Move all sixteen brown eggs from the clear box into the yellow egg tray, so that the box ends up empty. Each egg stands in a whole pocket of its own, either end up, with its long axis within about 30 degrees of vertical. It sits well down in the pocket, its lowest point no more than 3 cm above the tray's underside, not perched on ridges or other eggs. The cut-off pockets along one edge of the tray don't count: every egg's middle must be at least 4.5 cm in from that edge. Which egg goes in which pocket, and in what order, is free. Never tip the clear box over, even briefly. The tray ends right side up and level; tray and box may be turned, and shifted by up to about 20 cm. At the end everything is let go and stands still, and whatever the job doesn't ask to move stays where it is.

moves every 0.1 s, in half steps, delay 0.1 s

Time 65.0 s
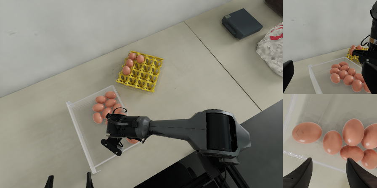C568 R485666283502599517417492555048 L448626242491501600599511509099

hold
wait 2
R498516505
R493530510
R492560512498498499500
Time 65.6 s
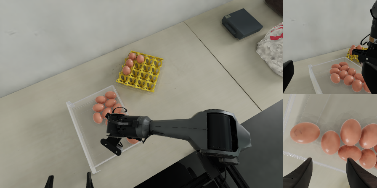C568 R484665284500598517417490555048 L448626242491501600599511509099

R497588512498496499500
R505592509
R511586505
R510562502
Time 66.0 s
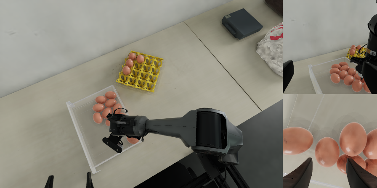C568 R483677286499599517417490555048 L448626242491501600599511509099

R506544501
R507530499
R509520500
R512516499
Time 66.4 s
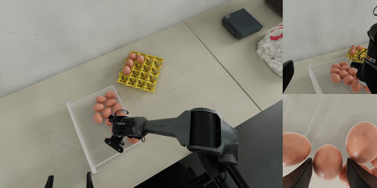C568 R483682286498599517416489553048 L448626242491501600599511509099

R512516499499502493500
R512516499499502493500
R512516499499502493500
R509512500
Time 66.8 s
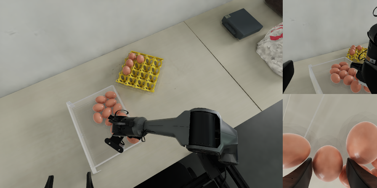C568 R483682286498599517416489554048 L448626242491501600599511509099

R507508499
R507506499
R507504499
R504502500
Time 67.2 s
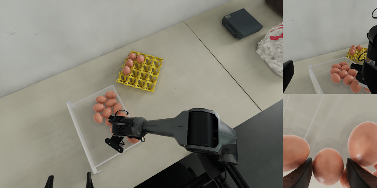C568 R483683286499599517416490554048 L448626242491501600599511509099

R504500500
R504500500
R504500500
hold
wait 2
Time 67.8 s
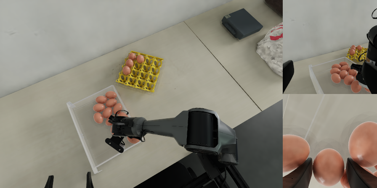C568 R484684286500599517416491554048 L448626242491501600599511509099

hold
hold
R500500500499498502488
R500500500499498502488
R498500499499500502494
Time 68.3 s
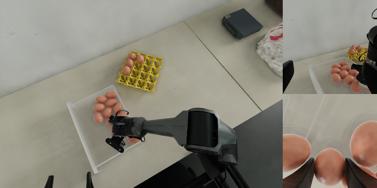C568 R484684286500599517416491554042 L448626242491501600599511509099

R496500498501500503494
R496500498501500503495
R496484498500500504505
R496470498500498509500
R496434514497512525500
R489402528494524543500
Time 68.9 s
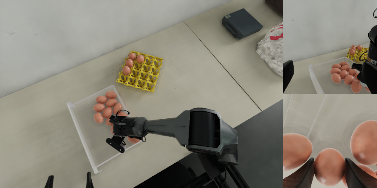C568 R485682286499599517417490554042 L448626242491501600599511509099

R485398553485552568500
R481406572476574583500
R481424581473590593500
R477432584476598597500
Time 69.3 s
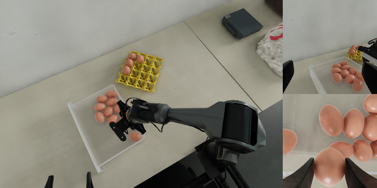C568 R486669295471595512443472577042 L448626242491501600599511509099

R473436589482602597500
R472434597484604598500
R476434607488604600500
R479432614491602603500
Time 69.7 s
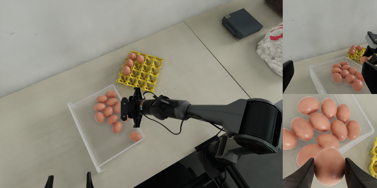C568 R484664307441575530510470595042 L448626242491502600599511509099

R483438626504600603500
R489448636514604596500
R496470630519592574500
R497486619523578556500
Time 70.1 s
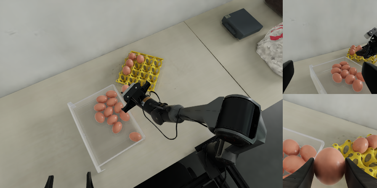C568 R482660328440543568571489570042 L448626242491502600599511509099

R494496581517548534500
R493502545511526518500
R490494517507510510500
R488484508507504510500
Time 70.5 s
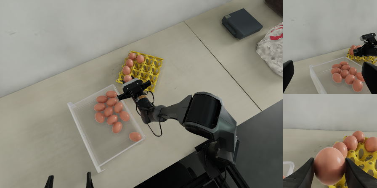C568 R483664341456530585588497547042 L448626242491502600599511509099

R487476505507502510500
R488474503507500510500
R488474503507500510500
R486474502507500510500
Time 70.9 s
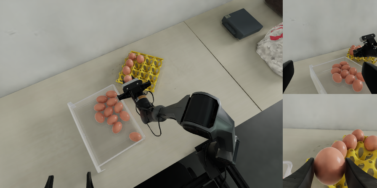C568 R483665341457530585589497546042 L448626242491502600599511509099

R488478501506500507500
R491486500
R495494498
R496498498
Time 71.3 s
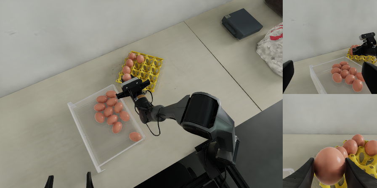C568 R482662342457526586589499545042 L448626242491502600599511509099

hold
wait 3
R493504510
R486508520
R473520540
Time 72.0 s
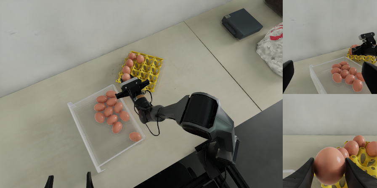C568 R480662342456525586589499546042 L448626242491502600599511509099

R465534559
R473552549
R485562533
R496556514
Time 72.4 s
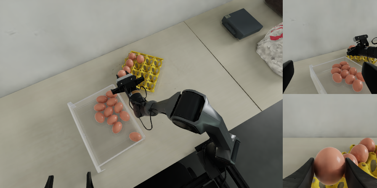C568 R475667349456525586589500546042 L448626242491502600599511509099

R501542507
R506518507
R505504509
R505498509
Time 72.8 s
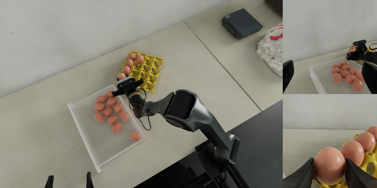C568 R474674349455527585588499547042 L448626242491502600599511509099

R506500507
R507500508
R506500507
R506502507
R503502503
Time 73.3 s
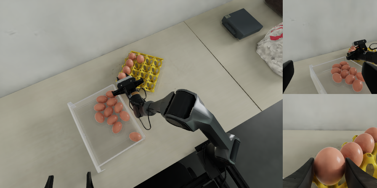C568 R474673350456526586589499546042 L448626242491502600599511509099

hold
hold
hold
R500498500500500500514
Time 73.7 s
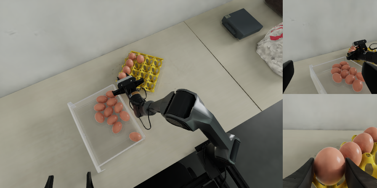C568 R475674350456526586589499546042 L448626242491502600599511509099

R500500500500500500506
hold
hold
hold
